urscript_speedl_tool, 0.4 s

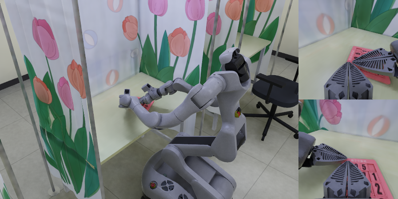R -116 1217 1720, -78 58 23, 30 1 96, 0. L -147 1217 1711, 3 63 77, 100 0 -4, 0. Base. Camera 1243, 0 56 83, 100 0 0

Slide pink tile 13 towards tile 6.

speedl(in_tool([0.002, 0.063, -0.004, 0.01, 0.01, 0.00]), a=5) # right
rq_move(255) # right
speedl(in_tool([0.000, 0.000, 0.000, 0.00, 0.00, 0.00]), a=5) # left
rq_move(255) # left
set_base([0.000, 0.000, 0.000])
